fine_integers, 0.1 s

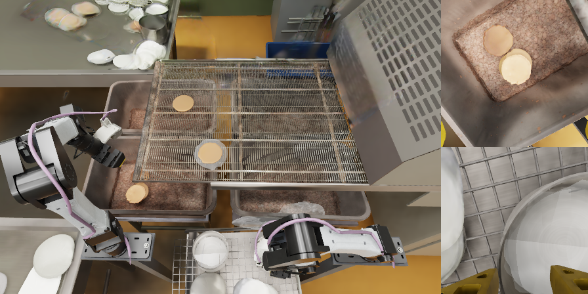R -11 -127 -223, 4 28 -96, 99 -13 1, 35. L 300 460 39, 23 -13 -96, -49 -87 0, 94. Camera -160 38 845, 52 3 -85, 2 -100 -2
-1146,-12745,-22311,-22150,-19371,-3209,3487,30027,45969,3880,29472,-7761,4014,9361

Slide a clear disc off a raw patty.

-1169,-12664,-20782,-22156,-19398,-3101,3562,30161,44763,4492,29500,-7738,3972,9396
